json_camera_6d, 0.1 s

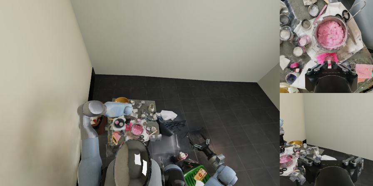R 420 328 973, -34 -56 75, 93 -28 21, 103. L -113 315 1258, -3 63 78, -39 71 -58, 11. Camera 1253, 3 -62 -78
{"right": {"position": [0.420, 0.328, 0.973], "rotation": [-0.094, -0.779, -0.620, 0.935, -0.284, 0.215], "gripper": 0.103}, "left": {"position": [-0.113, 0.315, 1.258], "rotation": [0.920, 0.322, -0.224, -0.391, 0.711, -0.584], "gripper": 0.011}}

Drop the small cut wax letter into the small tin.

{"right": {"position": [0.420, 0.328, 0.973], "rotation": [-0.094, -0.779, -0.620, 0.935, -0.284, 0.215], "gripper": 0.103}, "left": {"position": [-0.116, 0.331, 1.280], "rotation": [0.921, 0.322, -0.218, -0.388, 0.713, -0.584], "gripper": 0.007}}
